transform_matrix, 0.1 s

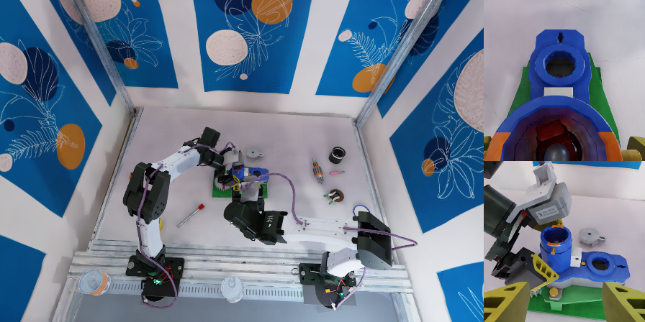R 233 0 217, 94 14 -31, 14 -99 0, 47. L 355 33 121, 2 -77 -64, -100 -3 0, 88. Camera -165 18 991, 55 0 -84, 4 -100 3
right matrix: 0.309 0.143 0.940 0.233 0.045 -0.990 0.136 0.000 0.950 0.001 -0.312 0.217; gripper: 0.047
left matrix: 0.024 -0.999 0.024 0.355 -0.643 -0.034 -0.765 0.033 0.766 0.003 -0.643 0.121; gripper: 0.088

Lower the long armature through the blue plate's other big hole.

right matrix: 0.477 0.199 0.856 0.245 0.123 -0.980 0.159 -0.036 0.870 0.029 -0.491 0.197; gripper: 0.053
left matrix: 0.032 -0.999 0.016 0.352 -0.646 -0.033 -0.762 0.062 0.762 0.014 -0.647 0.139; gripper: 0.089
